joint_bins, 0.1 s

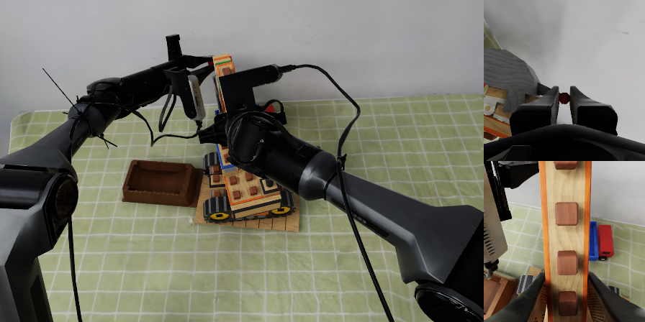R joints 49 112 -96 -40 45 60, 420 36 207, 70 16 -69, 24 -97 2, 31. L joints -3 126 -97 81 -44 -3, 577 96 207, 64 -73 -24, 47 12 87, 12. Camera 13 -3 711, 54 5 -84, 1 -100 -5

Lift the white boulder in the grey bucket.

128 128 128 128 128 128 69 128 128 128 128 128 128 19
